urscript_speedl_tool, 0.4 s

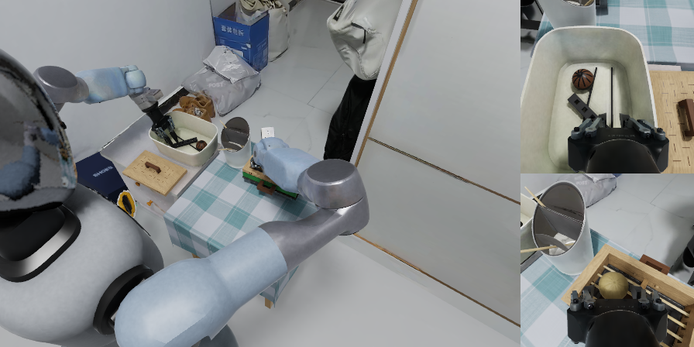R 14 912 774, -5 82 57, 100 0 9, 64. L -352 949 912, 37 90 -22, -49 -1 -87, 24. Camera 1001, 0 78 62, 100 0 0

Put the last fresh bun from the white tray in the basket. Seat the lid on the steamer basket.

speedl(in_tool([-0.018, -0.001, -0.113, 0.00, 0.01, 0.00]), a=5) # right
rq_move(94) # right
speedl(in_tool([0.062, 0.007, -0.131, 0.00, 0.00, 0.00]), a=5) # left
rq_move(195) # left
